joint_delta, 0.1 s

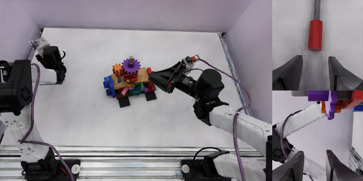R joints 16 79 29 46 -39 86, 306 -75 223, 57 82 -4, 1 -6 -100, 23. L joints 4 124 62 38 -37 -15, 509 436 34, 68 65 -33, 69 -72 0, 29. Camera -2 3 704, 46 -3 -89, 0 -100 3

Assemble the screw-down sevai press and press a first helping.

R461392492262513406501 L500500500500500500499
